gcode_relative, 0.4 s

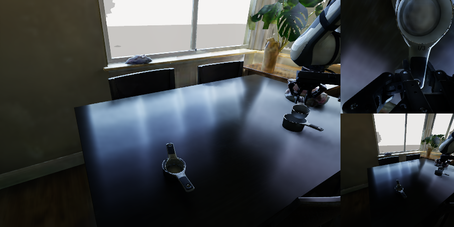R 603 -375 104, 12 -19 -97, 81 58 -1, 26. Camera 207 502 439, 78 -43 -46, -48 -88 0

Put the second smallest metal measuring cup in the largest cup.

G91 G1 X-0.1 Y0.8 Z-28.4 A0.0 B0.0 C0.0 S0.0
